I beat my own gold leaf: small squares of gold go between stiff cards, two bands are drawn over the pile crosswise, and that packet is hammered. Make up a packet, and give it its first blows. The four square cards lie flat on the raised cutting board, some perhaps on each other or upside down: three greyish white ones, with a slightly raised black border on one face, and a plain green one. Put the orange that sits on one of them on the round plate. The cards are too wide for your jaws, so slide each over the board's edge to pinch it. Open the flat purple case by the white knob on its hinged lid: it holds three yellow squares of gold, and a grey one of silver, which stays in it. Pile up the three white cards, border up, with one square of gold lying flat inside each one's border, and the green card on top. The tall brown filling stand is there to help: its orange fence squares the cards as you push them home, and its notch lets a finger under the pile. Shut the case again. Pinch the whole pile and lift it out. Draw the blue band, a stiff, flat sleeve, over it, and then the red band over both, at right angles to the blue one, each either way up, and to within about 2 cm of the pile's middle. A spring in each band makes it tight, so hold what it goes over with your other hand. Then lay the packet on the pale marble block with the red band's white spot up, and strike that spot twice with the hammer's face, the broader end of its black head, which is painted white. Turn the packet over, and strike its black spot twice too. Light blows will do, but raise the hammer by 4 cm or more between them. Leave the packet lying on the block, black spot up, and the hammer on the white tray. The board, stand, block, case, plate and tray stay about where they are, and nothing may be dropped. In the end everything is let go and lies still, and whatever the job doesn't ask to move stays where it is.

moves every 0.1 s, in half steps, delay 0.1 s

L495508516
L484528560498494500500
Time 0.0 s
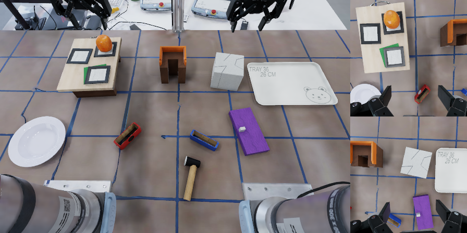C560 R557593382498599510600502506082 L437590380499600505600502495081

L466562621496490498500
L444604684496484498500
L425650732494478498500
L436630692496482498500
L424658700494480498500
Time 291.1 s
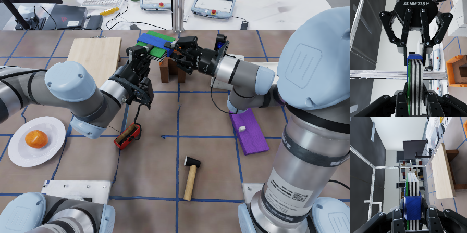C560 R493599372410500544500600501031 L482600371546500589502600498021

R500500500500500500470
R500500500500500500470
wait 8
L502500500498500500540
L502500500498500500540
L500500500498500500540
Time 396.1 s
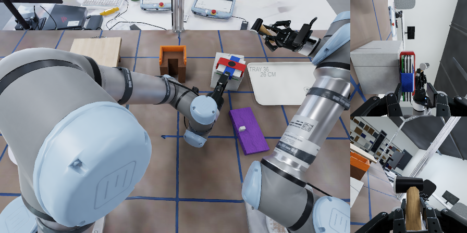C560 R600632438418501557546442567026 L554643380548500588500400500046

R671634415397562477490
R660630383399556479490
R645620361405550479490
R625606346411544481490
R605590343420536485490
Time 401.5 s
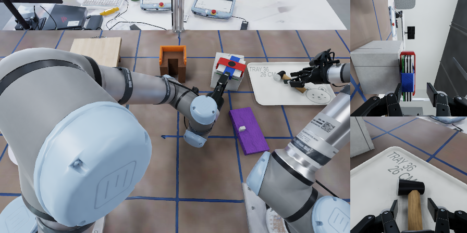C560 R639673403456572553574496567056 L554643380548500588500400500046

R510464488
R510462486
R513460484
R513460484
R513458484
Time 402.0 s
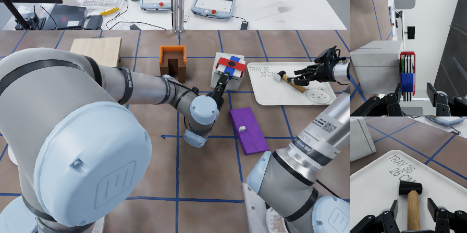C560 R640668401456572553574496567056 L554643380548500588500400500046

R513458484
R513458484
R511460484
R511460484
R508468488
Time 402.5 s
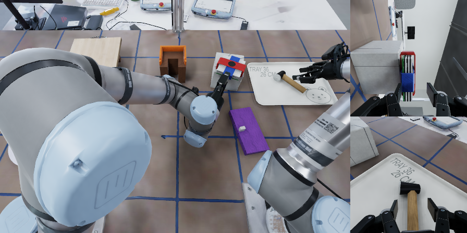C560 R642661399456572553574496567056 L554643380548500588500400500046

R508474490
R506482494
R504490496
R502494498
R502496498
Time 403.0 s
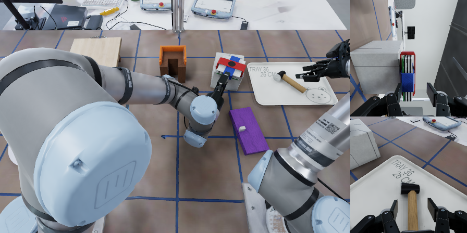C560 R643658398456572553574496567056 L554643380548500588500400500046

hold
hold
hold
hold
hold
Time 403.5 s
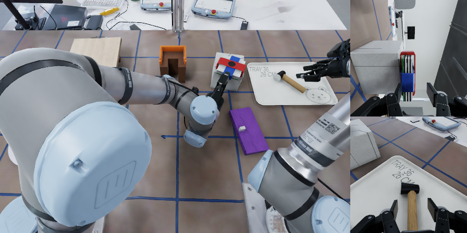C560 R643657398456572553574496567056 L554643380548500588500400500046

hold
hold
hold
hold
hold
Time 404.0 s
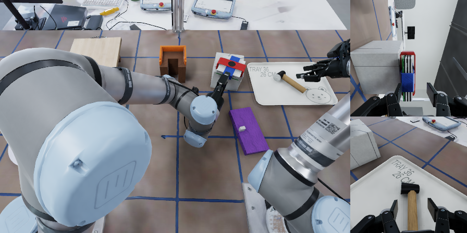C560 R643657397456572553574496567056 L554643380548500588500400500046

hold
hold
hold
hold
hold
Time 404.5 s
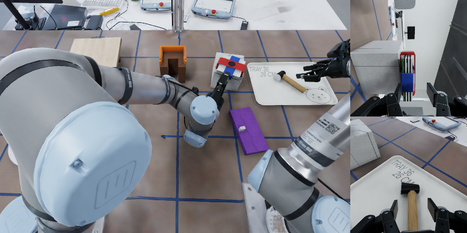C560 R643657397456572553574496567056 L554643380548500588500400500046

done
